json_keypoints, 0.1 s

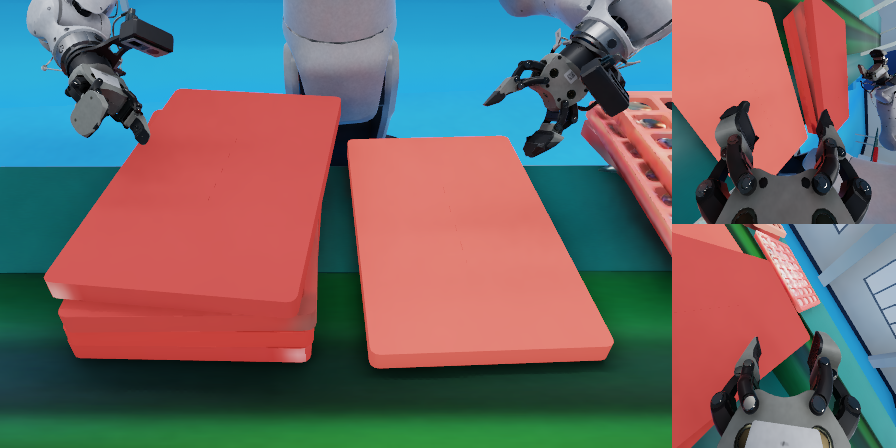R 411 -283 205, 81 51 -29, 56 -54 63, 70. L 382 251 194, 40 -72 -57, -27 -69 67, 83. Camera 1075 10 602, -76 0 -64, 0 100 0
{"right": {"points": [313.8, -343.9, 239.9, 386.0, -258.6, 177.1, 436.5, -307.3, 233.6]}, "left": {"points": [333.8, 337.0, 262.6, 368.5, 215.7, 228.9, 396.1, 286.4, 159.6]}}

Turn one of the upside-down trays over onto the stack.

{"right": {"points": [311.4, -362.6, 236.2, 378.4, -275.1, 170.9, 429.3, -312.6, 234.5]}, "left": {"points": [328.7, 330.7, 248.1, 356.6, 206.1, 222.1, 380.0, 268.8, 145.5]}}
